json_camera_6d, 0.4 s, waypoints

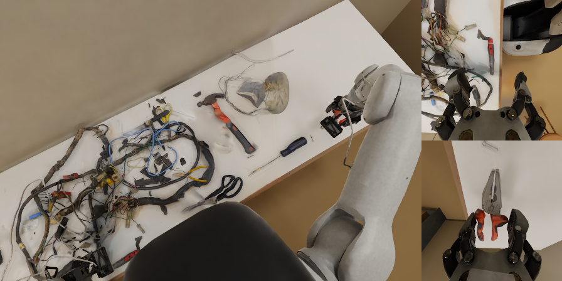R 461 -86 1021, -2 29 96, -60 -77 22, 72. L -313 383 824, 37 8 93, 49 83 -26, 99. Camera 1006, 0 -30 -95
{"right": {"position": [0.461, -0.086, 1.021], "rotation": [-0.799, 0.571, -0.189, -0.601, -0.767, 0.223], "gripper": 0.072}, "left": {"position": [-0.313, 0.383, 0.824], "rotation": [0.789, -0.553, -0.266, 0.493, 0.829, -0.262], "gripper": 0.099}}

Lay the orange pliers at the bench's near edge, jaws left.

{"right": {"position": [0.465, -0.070, 1.065], "rotation": [-0.796, 0.574, -0.193, -0.605, -0.763, 0.227], "gripper": 0.032}, "left": {"position": [-0.313, 0.383, 0.824], "rotation": [0.784, -0.560, -0.267, 0.499, 0.825, -0.264], "gripper": 0.100}}
